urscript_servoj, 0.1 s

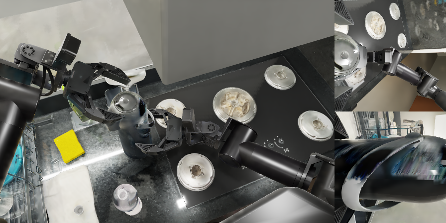R joints -20 -28 46 -79 -28 -13 28, 486 38 134, 47 88 -11, 88 -47 0, 103. L joints -69 31 -58 -69 29 7 -92, 482 28 316, -37 -75 -55, -89 45 -2, 103. Camera 143 56 861, 44 -17 -88, -37 -93 0
servoj([-0.3540, -0.4835, 0.7967, -1.3728, -0.4953, -0.2354, 0.4932]) # right
rq_move(1) # right
servoj([-1.2103, 0.5337, -1.0098, -1.2012, 0.5078, 0.1294, -1.5970]) # left
rq_move(0) # left

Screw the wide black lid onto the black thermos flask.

servoj([-0.3095, -0.5543, 0.7814, -1.4389, -0.5189, -0.2437, 0.4924]) # right
rq_move(0) # right
servoj([-1.2331, 0.5368, -1.0013, -1.1915, 0.5146, 0.1403, -1.6197]) # left
